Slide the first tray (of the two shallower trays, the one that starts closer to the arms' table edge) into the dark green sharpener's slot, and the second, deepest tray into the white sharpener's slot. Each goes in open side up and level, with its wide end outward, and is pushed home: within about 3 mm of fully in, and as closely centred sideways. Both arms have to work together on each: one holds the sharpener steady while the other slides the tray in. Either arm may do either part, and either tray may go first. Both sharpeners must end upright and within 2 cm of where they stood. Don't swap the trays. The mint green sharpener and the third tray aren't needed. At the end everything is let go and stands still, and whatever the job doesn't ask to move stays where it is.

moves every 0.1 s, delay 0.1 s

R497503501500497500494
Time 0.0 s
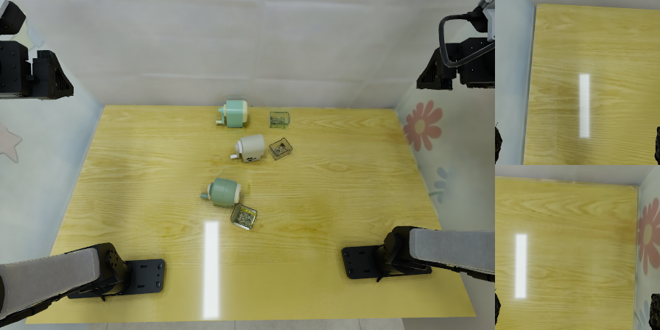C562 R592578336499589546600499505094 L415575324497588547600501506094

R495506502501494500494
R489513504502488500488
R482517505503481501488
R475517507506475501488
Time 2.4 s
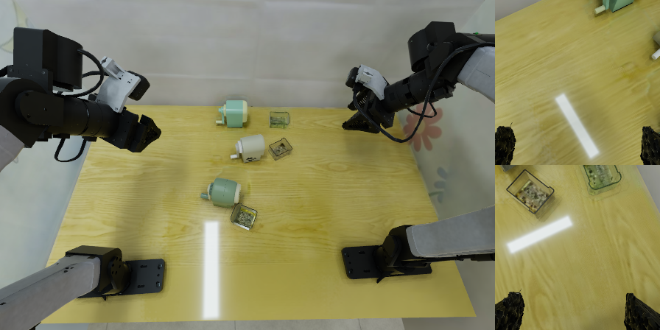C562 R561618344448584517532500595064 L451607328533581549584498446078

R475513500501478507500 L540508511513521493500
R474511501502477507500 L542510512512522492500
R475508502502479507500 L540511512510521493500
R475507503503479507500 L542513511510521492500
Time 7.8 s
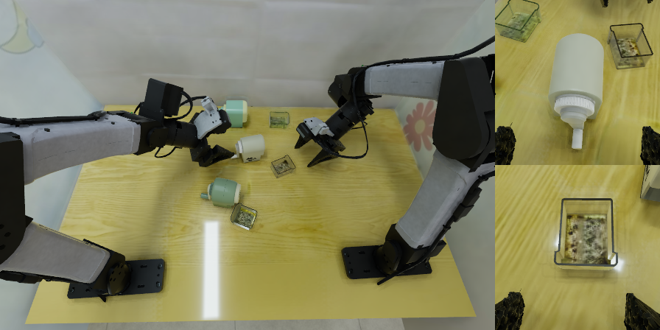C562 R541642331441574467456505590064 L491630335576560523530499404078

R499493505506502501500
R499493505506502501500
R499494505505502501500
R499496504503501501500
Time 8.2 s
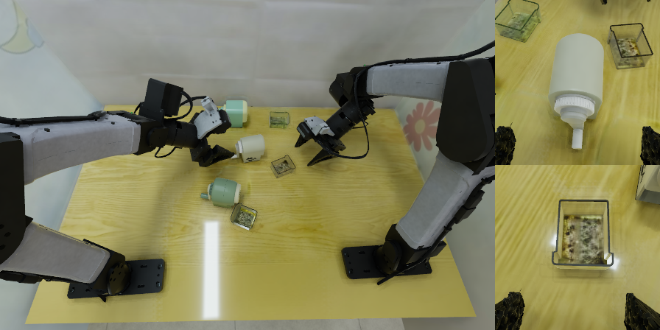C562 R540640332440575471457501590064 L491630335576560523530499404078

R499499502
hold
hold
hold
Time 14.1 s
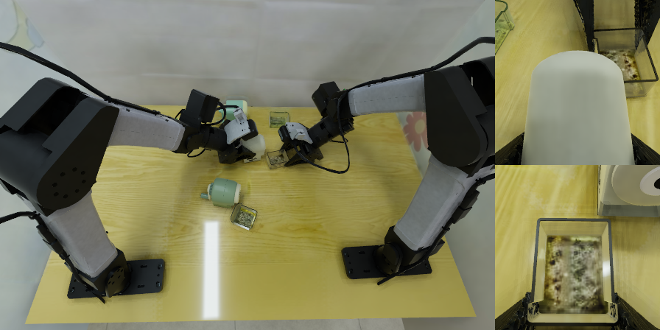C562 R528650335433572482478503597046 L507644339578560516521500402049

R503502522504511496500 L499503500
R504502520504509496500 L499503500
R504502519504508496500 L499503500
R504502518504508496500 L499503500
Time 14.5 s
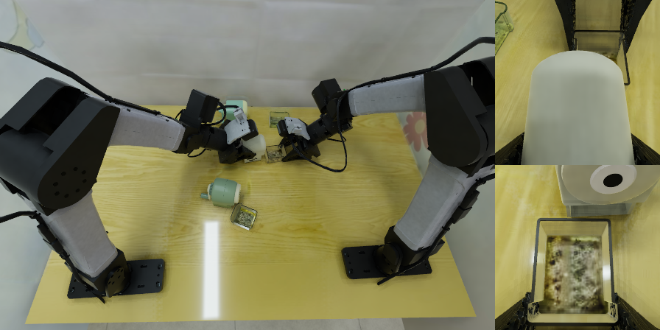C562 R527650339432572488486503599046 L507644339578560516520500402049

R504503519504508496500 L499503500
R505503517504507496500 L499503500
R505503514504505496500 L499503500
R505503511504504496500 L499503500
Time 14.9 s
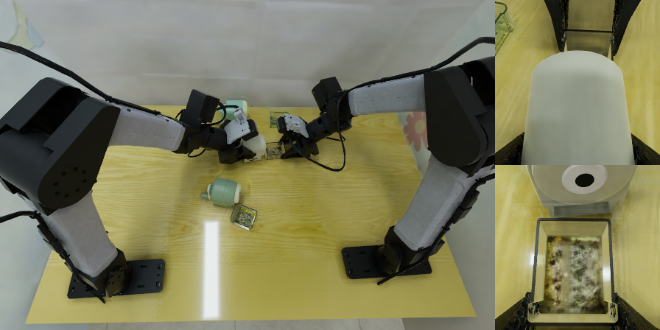C562 R527650341432572491489503599046 L507644339578560516520500402049

R506503510504503496500 L499502500
R506503509504503496500 L498502500
R506503508503503496500 L498502500
R506503507503502496500 L499502500
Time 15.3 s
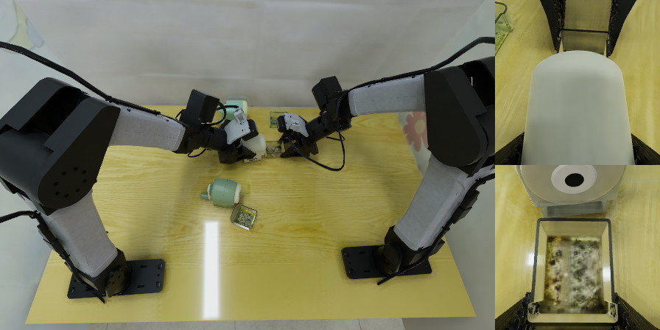C562 R527650342432573492491502600046 L507644339578560516520500402049

R505503506502502496500 L499502499
R505502504502502497500 L499502500
R505502503501501497500 L498502500
R505502502501501497500 L499502500
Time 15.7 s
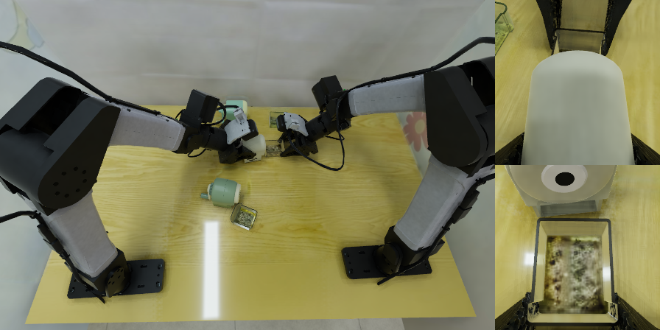C562 R527650343432573494491501600046 L507644339578560516520500402049

R504502501 L499502500
R504501501 L499502500
R503501500 L499502500
R503501500 L499502499
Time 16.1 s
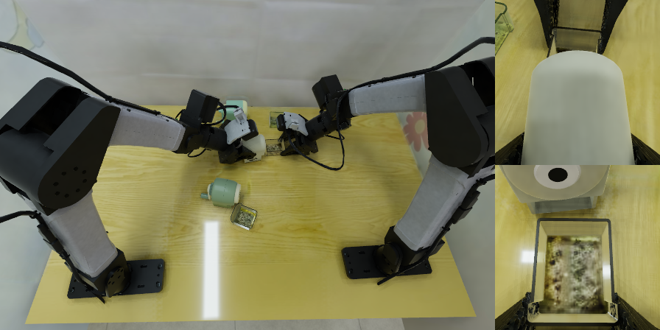C562 R528650343433574495492499600046 L507644339578560516520500402049

R502501499 L499502499
R502501499
R502501499
hold
R502501499
hold
R501501498
hold
R500501498
hold
R498501497
R496501497
R492501496
R488502495
R488502495
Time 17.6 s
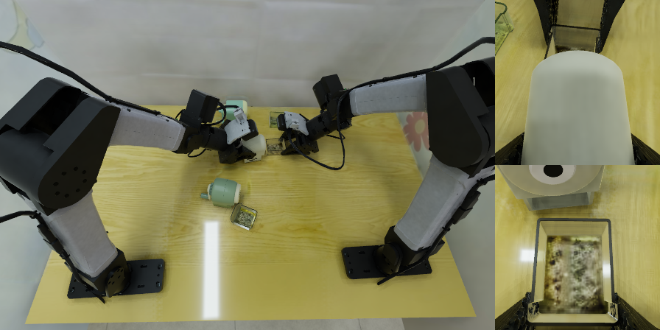C562 R528650344434575496493500600046 L507644339578560516520500402049

R486501495
R484501495
R484499495
R485497495
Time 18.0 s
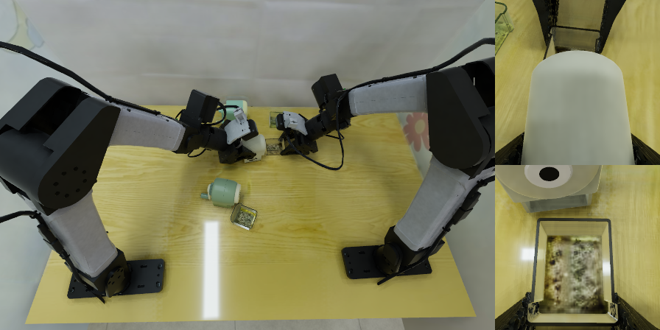C562 R527650344435576496495500600046 L507644339578560516520500402049

R486495495501498502500
R487494495500498503500
R487494495500498503500
R487494495500497503500
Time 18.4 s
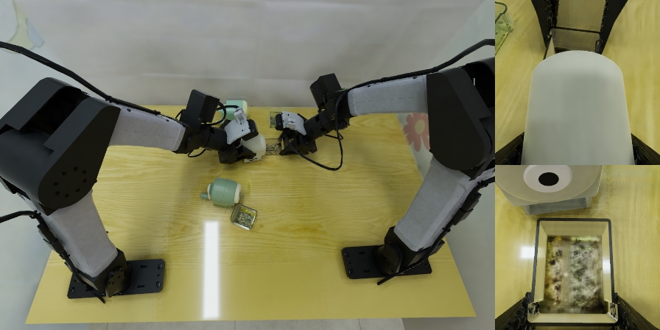C562 R527650344436576497495500600046 L507644339578560516520500402049

R487494495500497504500
R487494495500498504500
R487494495500498504500
R487494495500497504500
R488494495500497504500
R490495496500498504500
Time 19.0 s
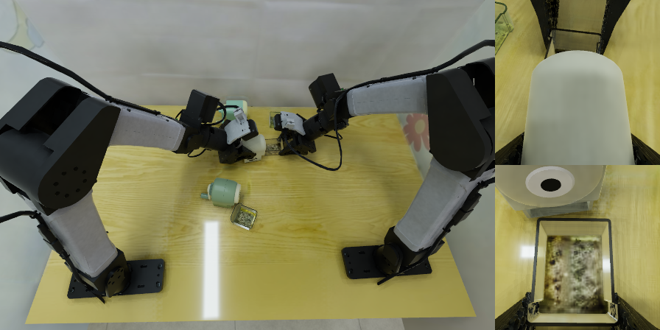C562 R526650343436577497494499600046 L507644339578560516520500402049

R493496498500499503500
R495496499500499504500
R496496500500499503500
R496496500500499503500
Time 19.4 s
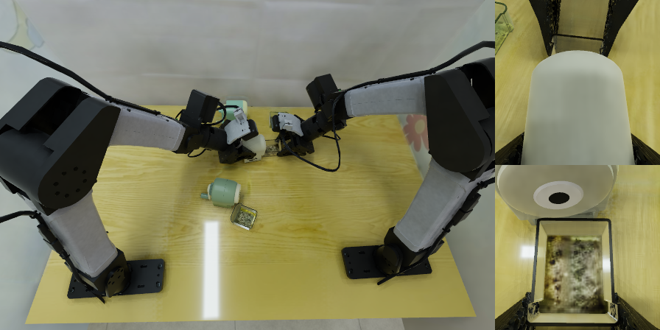C562 R525650342436576496493500600046 L507644339578560516520500402049

R497496500
R497496500
R497496501
R497496502
R498496502
R499497502
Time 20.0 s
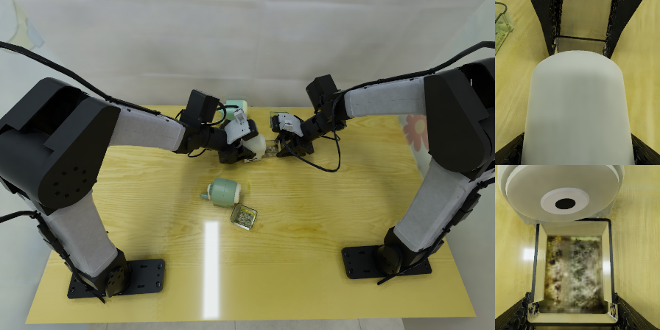C562 R524650342435575495493500600046 L507644339579560516520500402049

R499497502
R499497502
R499497502
R499497502
R499498502
R499497502
R499498502
R499498502
R499498502
R499498502
R500497501
R500497501
R500497500
R500497500
R499496500
R498496500
R496496500
R495496500
R494496499
R494496499
R494496498
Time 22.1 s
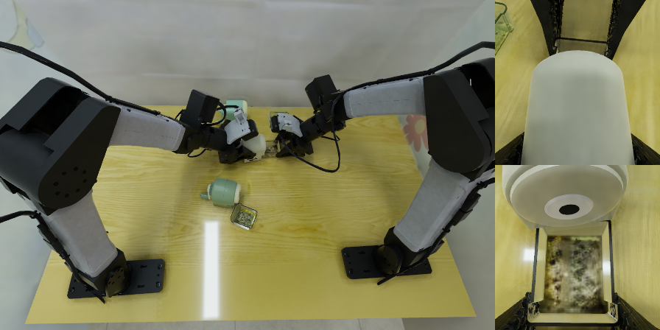C562 R524650341435575494492501600046 L507644339579560516520500402049

R496496499
R497496498
R497496497
R497496497
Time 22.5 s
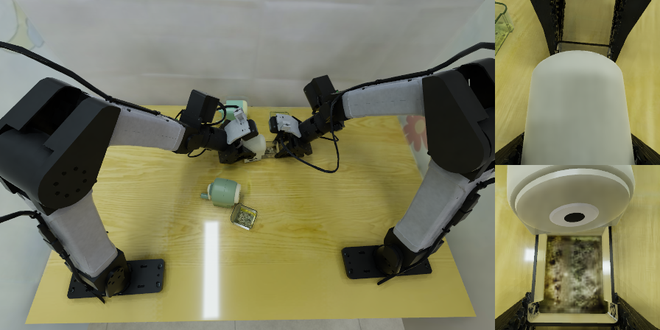C562 R523650341435576494492501600046 L507644339579560516520500402049

R498496498
R497496498
R495497497
R494497497
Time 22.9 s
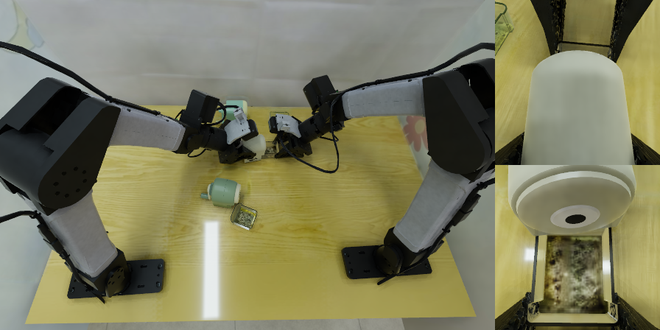C562 R523650341435576495493501600046 L507644339579560516520500402049

R492498497
R492498497
R493499498
R496499498
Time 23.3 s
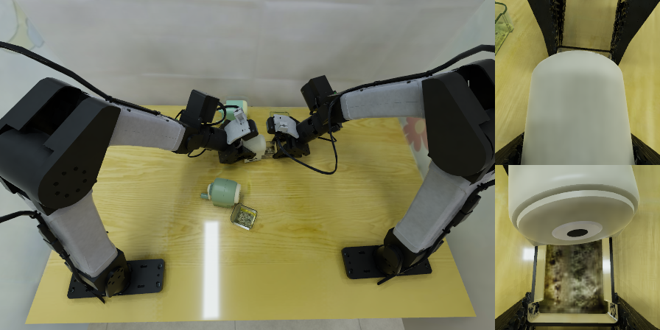C562 R521650341435576495493500600046 L507644339579560516520500402049

R496499498
R497499498
R497499498
R498499498
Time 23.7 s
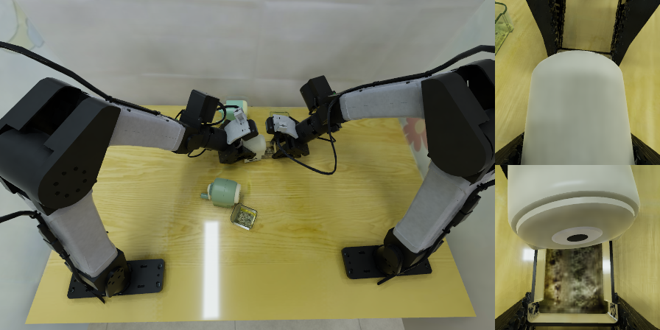C562 R521650340435576496493500600046 L507644339579560516520500402049

R498499498
R499499498
R499499498
R499499498
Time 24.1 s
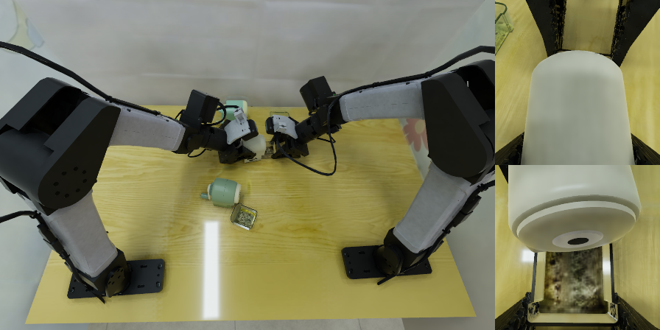C562 R521650340435576496493499600046 L507644339579560516520500402049

R499499498
R499499498
R499499498
R499499498
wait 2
R499500499499498501500
R498500499499496501500
R496502500499493501500
R494503501499491501500
R492503502499489501500
R489504503499489501500
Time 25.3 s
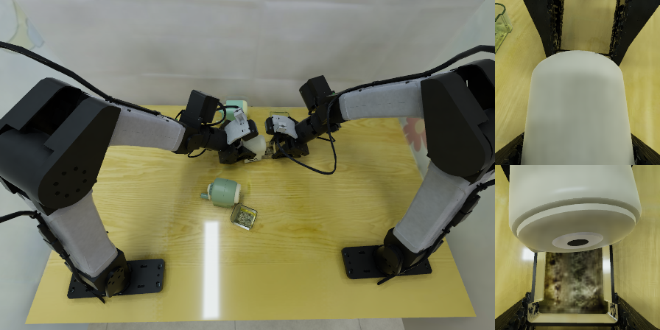C562 R521650340436576494489499599046 L507644339579560516520500402049

R487505502499490502500
R487504502499492502500
R490504502499494502500
R492504502499495501500
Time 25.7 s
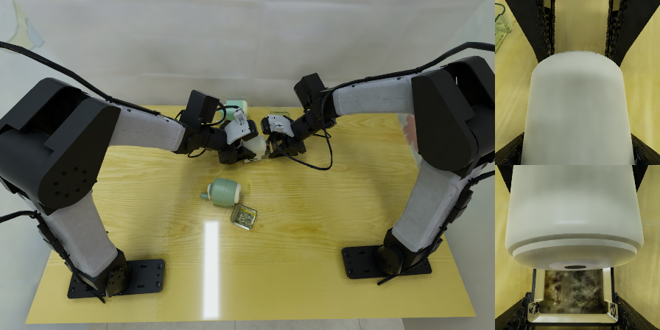C562 R518650341436576490483499599046 L507644339579560516520500402049

R494505502499496501514
R494504502499496501514
R497507502499497500510
R505514505499500496500
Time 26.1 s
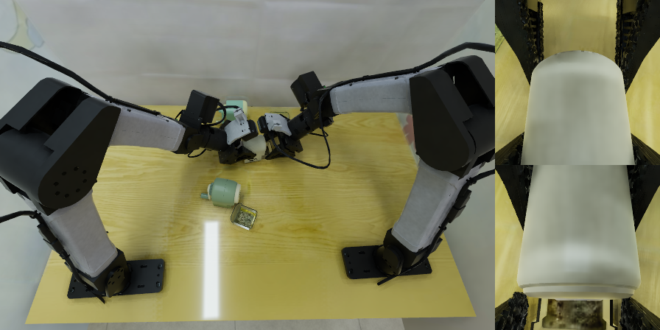C562 R514646340431572487479498598060 L507644339579560516520500402049

R509517504499501494500
R510517503498501494500
R508512502499501494500
R506507503500501496500
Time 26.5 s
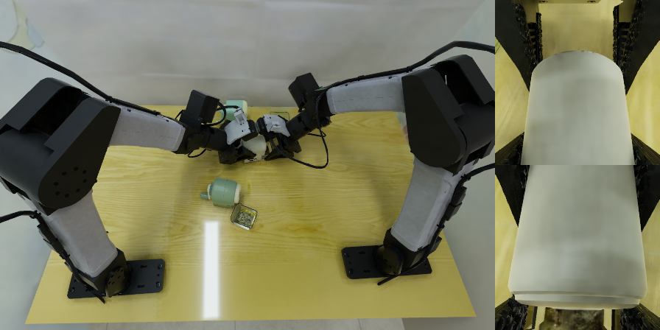C562 R515650340434573484477500597060 L507644339579560516520500402049

R505503503501502497500
R504502503
R505501503
R506500502500501501500
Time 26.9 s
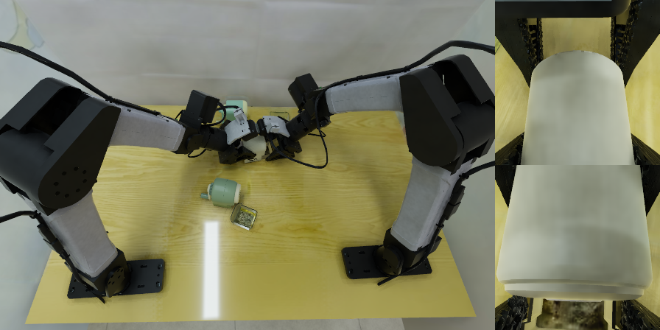C562 R516651341435575486478500598060 L507644339579560516520500402049

R508500502499501503500
R509499500499500505500
R509499498498499506500
R507499495497498507500
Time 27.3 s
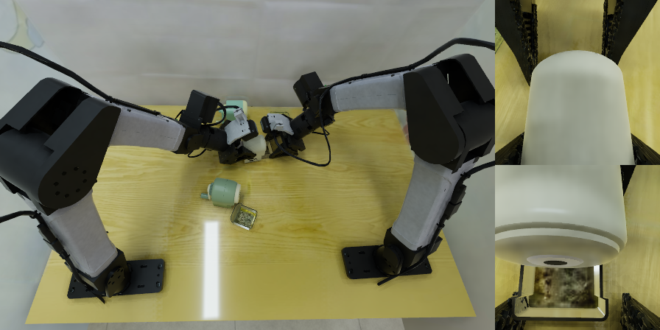C562 R519650343434574488480498598060 L507644339579560516520500402049

R503500492497498506500
R503501492496498506500
R504501492496498506500
R504502492496499506500
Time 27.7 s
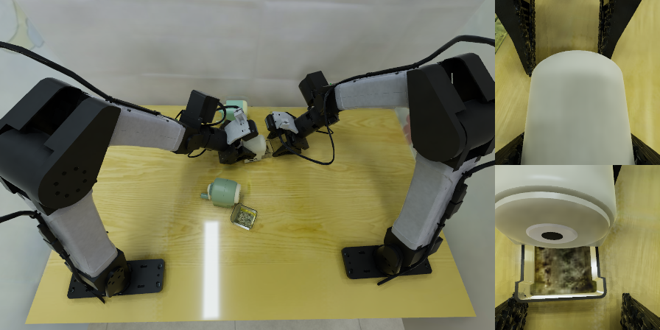C562 R521650344432572488479497598060 L507644339579560516520500402049

R502501491496499505500
R498500490496499504500
R497501489496499504500
R498501489496499504500
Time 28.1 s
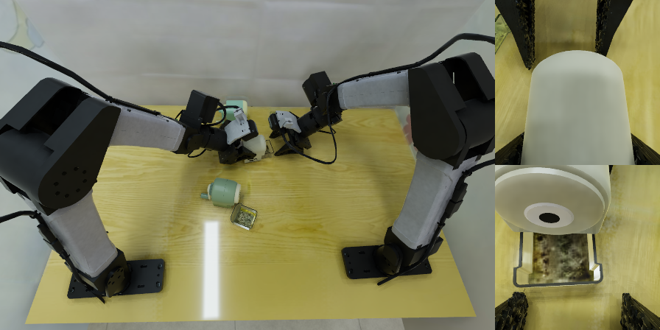C562 R522650345431571488480497598060 L507644339579560516520500402049

R498501489496499504500
R498501491497499503500
R498500495
R499500498
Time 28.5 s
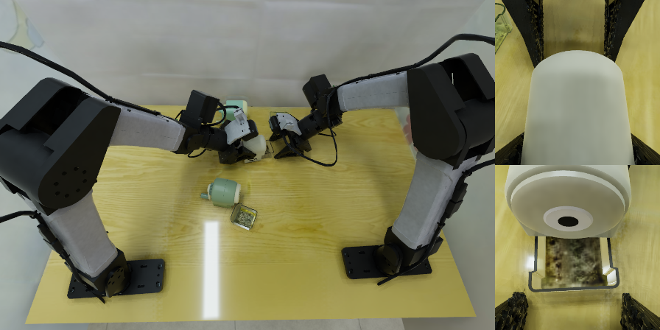C562 R522650342429569485479500598060 L507644339579560516520500402049

hold
hold
hold
hold
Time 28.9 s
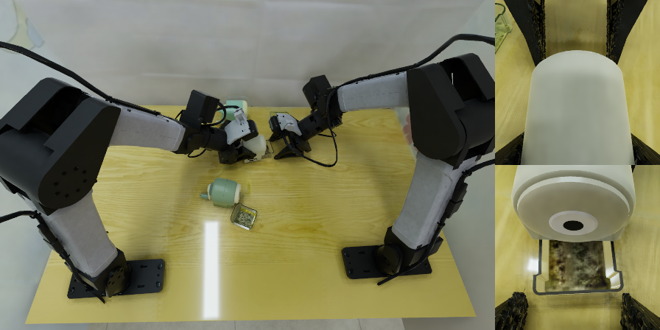C562 R521650342429569484479500598060 L507644339579560516520500402049

R500501500500500500494
R500501500500500500494
R500501500500500500488
R500500501501500500488
R500500501501500500488
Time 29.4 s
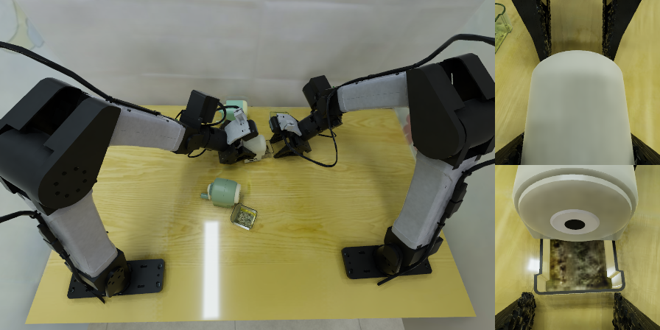C562 R521650341429569484479500598045 L507644339579560516520500402049

R500500501501500500488
R500499502501500500490
R499499502501500500495
R499499503
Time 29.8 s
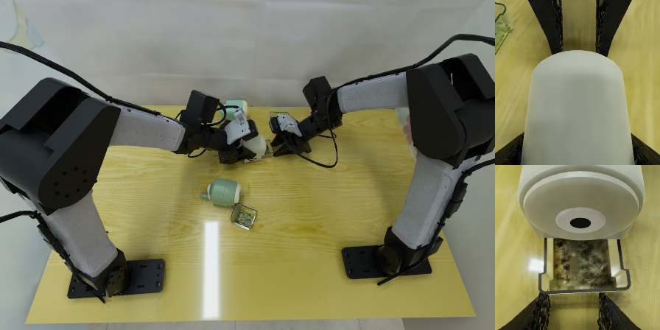C562 R522651341429569484479501598032 L507644339579560516520500402049

R499499503
R499499503
R499499502
R500499502
R500499502
R498499501
R496499501
R491499500
R488499500
R484499499
R483499499
R486500498
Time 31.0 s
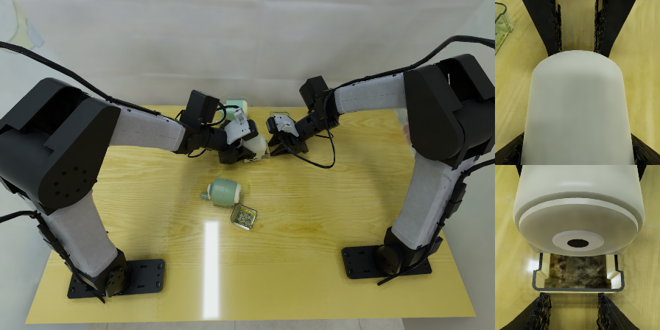C562 R518650341428568484478499597031 L507644339579560516520500402049

R489501498
R490502498
R491503497
R492503497
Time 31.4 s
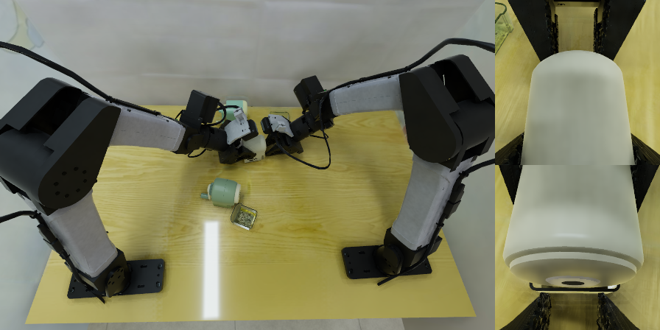C562 R515650341428568485478499598031 L507644339579560516520500402049

R492503497
R493503496
R493502496
R493502495
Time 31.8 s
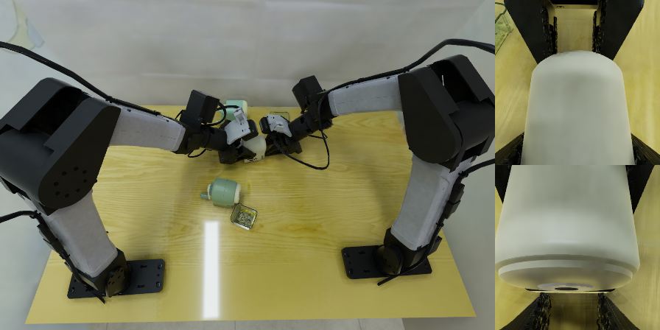C562 R515650341429569486480499598031 L507644339579560516520500402049

R493502495
R493502495
R493501495
R493501495
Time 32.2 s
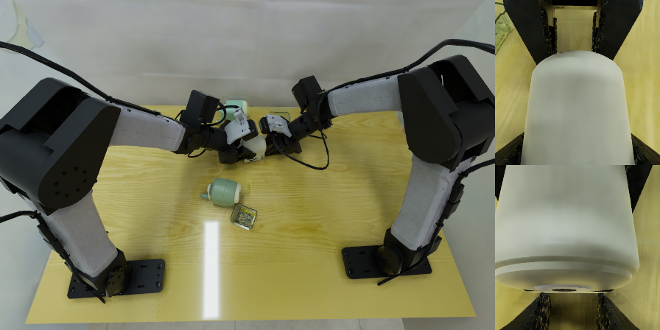C562 R515651341430570486481500598031 L507644339579560516520500402049

R494500495
R494500495
R494500495
R494500495
R494499495
R494500495
R494500495
R494500495
R496499495
R498499496
R504497497
R509496498
R515492498499500501500
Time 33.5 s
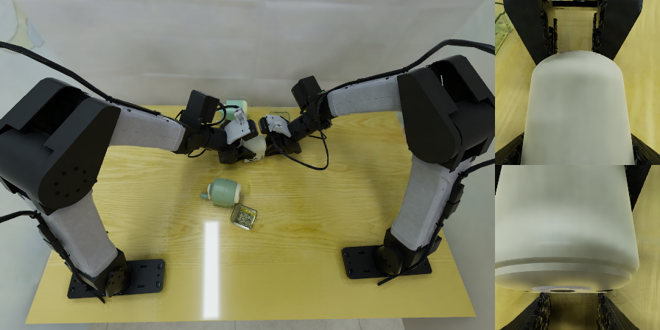C562 R515651341430570486480499598031 L507644339579560516520500402049

R522488499499502501500
R529483499499509501540
R535479499499515500540
R537477501501521499520 L500500500500500500528
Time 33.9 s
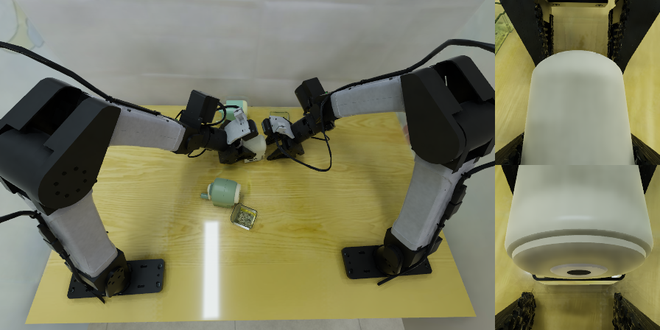C562 R521650337429569488486503599071 L506645339578561516521499402054

R534475508503525499500 L500500500500500500528
R534477512504528498500 L501494499500501498517
R535479515504530497500 L507476504505503493500
R537480516504531497500 L502467504505503492500
